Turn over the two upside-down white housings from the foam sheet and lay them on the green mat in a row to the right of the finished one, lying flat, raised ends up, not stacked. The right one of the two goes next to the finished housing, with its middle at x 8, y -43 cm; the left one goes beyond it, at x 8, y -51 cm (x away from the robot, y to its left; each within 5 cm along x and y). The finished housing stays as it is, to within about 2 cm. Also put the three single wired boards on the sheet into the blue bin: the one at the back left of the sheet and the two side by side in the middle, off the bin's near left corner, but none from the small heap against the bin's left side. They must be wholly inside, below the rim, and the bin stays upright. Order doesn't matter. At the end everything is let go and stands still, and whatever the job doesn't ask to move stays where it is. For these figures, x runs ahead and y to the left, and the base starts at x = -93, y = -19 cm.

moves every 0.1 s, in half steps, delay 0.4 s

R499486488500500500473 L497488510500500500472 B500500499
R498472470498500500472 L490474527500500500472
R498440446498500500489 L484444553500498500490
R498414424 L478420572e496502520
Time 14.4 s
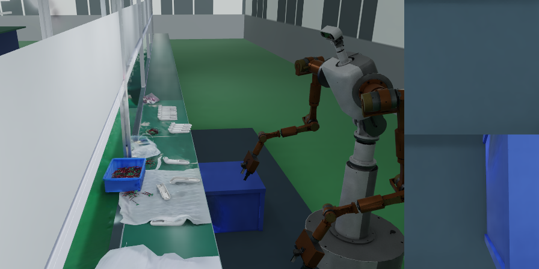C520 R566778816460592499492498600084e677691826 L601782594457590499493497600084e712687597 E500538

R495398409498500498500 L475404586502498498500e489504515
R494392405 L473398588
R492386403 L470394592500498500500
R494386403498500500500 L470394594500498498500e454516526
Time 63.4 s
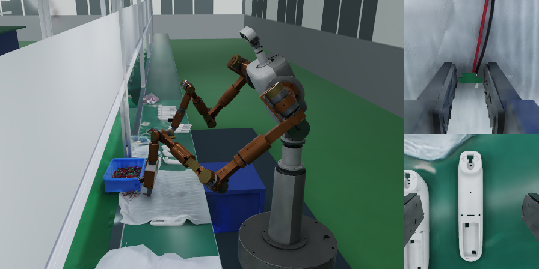C520 R453687774461592505513500599057e512682818 L437713637487599500502501600015e505664580 E500538

L533396489499482518500
L487418513499486516500
L445446538501490512500
L415470557501492510500e458468571
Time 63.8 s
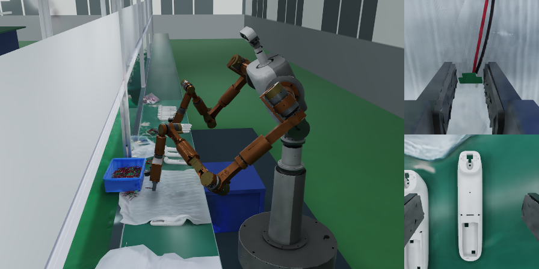C520 R453687774461592505513500599057e512682818 L443702635483598498498501600015e505664578 E500538

L402488570499494508500e457462581
L399496576500496504500
L398496572500496504500
L421508554500496506500
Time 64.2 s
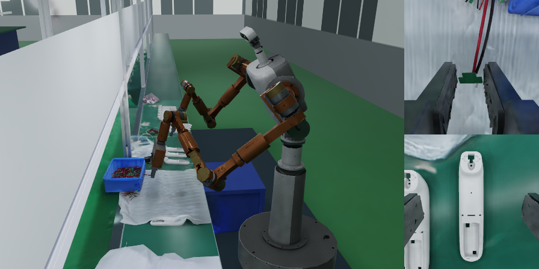C520 R453687773461592505513500599057e511682817 L436688640472596495486501599015e500659585 E500538

L447522538
L472544522
L487556511
L496550504
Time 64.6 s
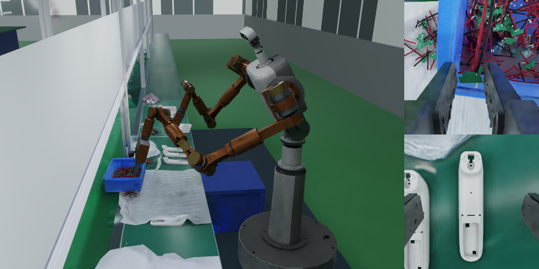C520 R453687774461592505513500599057e511682818 L418688653470595494483501599015e493652599 E500538

L500542500
L500520502
L500506500e508508507
Le506506506
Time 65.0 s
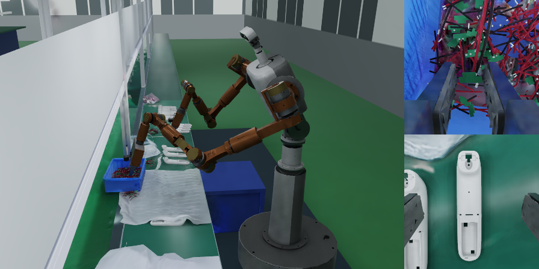C520 R453687774461592505513500599057e512682818 L412699657469595494483501599015e492651604 E500538

hold
hold
hold
hold
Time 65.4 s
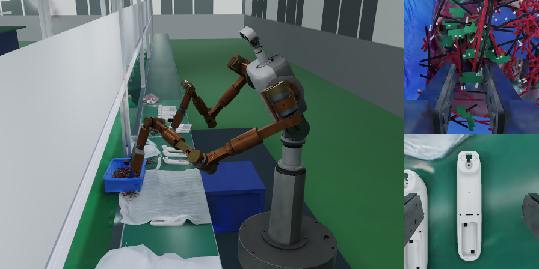C520 R453687774461592505513500599057e512682818 L412701657468595494483501599015e494653605 E500538

hold
L500500500500500500514
L500500500502500500511
hold
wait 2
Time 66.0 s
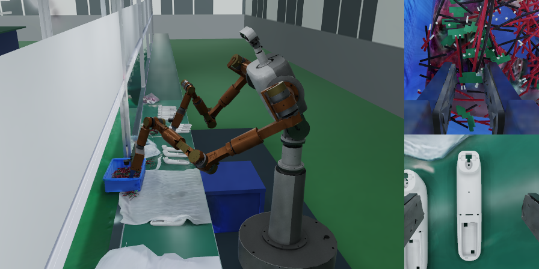C520 R453687774461592505513500599057e512682818 L412701657469595494483501599019e494653605 E500538

hold
hold
L500484500
L500468500
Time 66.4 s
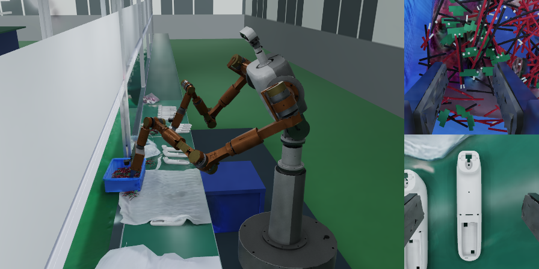C520 R453687774461592505513500599057e512682818 L412701657469595494483500599026e494653605 E500538

L504438496
L511412493
L534418479500500502530
L555434464500500500530
L578460446500498500512
L593474437
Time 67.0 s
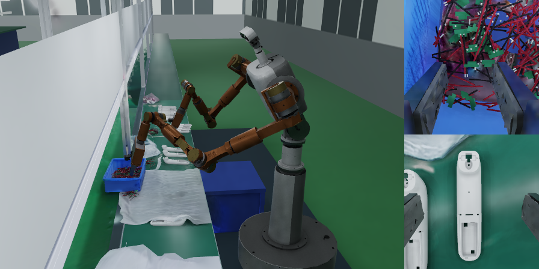C520 R453687774461592505513500599057e512682818 L413690657469595494484501599026e493652603 E500538

L597486435e544554455
L591488439e543548465
L565492459
L540496473
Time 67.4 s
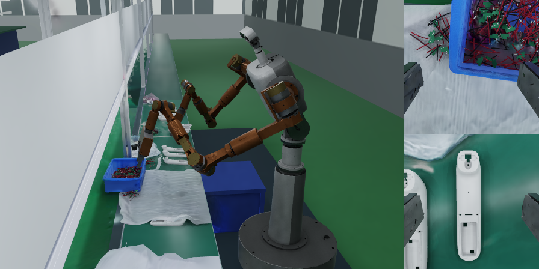C520 R454687774461592505513500599057e512682818 L426679649468595494483500599056e494654597 E500538

L519498487
L506500496
hold
hold
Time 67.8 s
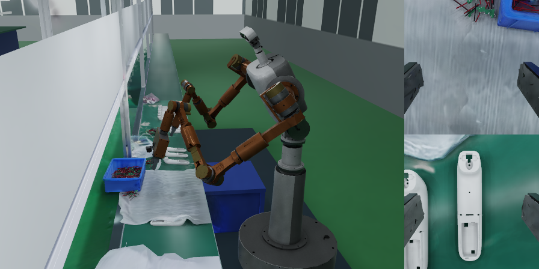C520 R453687774461592505513500599057e512682818 L443676638468595494483500599056e501662589 E500538

hold
hold
hold
hold
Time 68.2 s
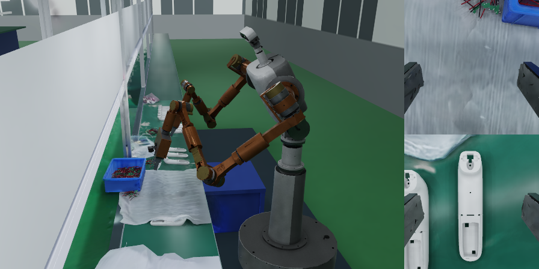C520 R453687774461592505513500599057e512682818 L444676637468595494483501599056e502663588 E500538

hold
hold
hold
hold
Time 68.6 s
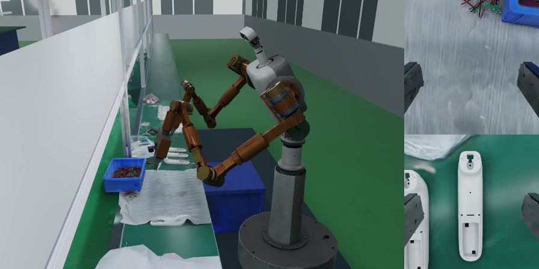C520 R453687774461592505513500599057e512682818 L444676637468595494483501599056e502663588 E500538

hold
hold
hold
hold
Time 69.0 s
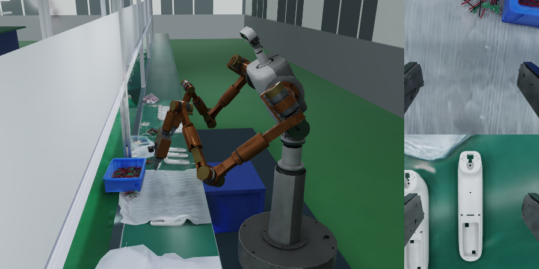C520 R453687774461592505513500599057e512682818 L444676637468595494483501599056e502663588 E500538

done
